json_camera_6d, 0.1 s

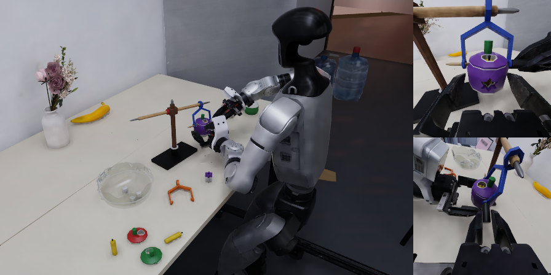R 34 -63 1266, -80 59 -10, -54 -64 55, 14. L -12 -30 1246, -57 -44 70, 82 -25 51, 75. Camera 718, 0 -85 -52
{"right": {"position": [0.034, -0.063, 1.266], "rotation": [-0.265, -0.492, -0.830, -0.541, -0.636, 0.550], "gripper": 0.014}, "left": {"position": [-0.012, -0.030, 1.246], "rotation": [0.051, -0.865, -0.499, 0.820, -0.249, 0.515], "gripper": 0.075}}

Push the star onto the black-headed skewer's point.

{"right": {"position": [0.033, -0.063, 1.266], "rotation": [-0.265, -0.491, -0.830, -0.541, -0.636, 0.550], "gripper": 0.000}, "left": {"position": [0.002, -0.019, 1.227], "rotation": [0.043, -0.863, -0.504, 0.819, -0.258, 0.512], "gripper": 0.076}}
